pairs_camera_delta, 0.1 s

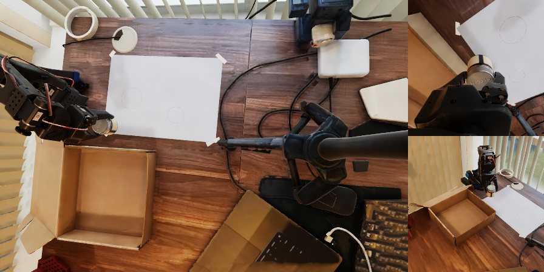R -222 -18 550, 29 14 95, 60 -80 -7, 40. Camera 609, -15 -6 -99

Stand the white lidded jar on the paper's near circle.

position x=+8 y=-28 z=+13 rotation rx=-1.0 ry=-0.8 rz=-8.1 grip=-12
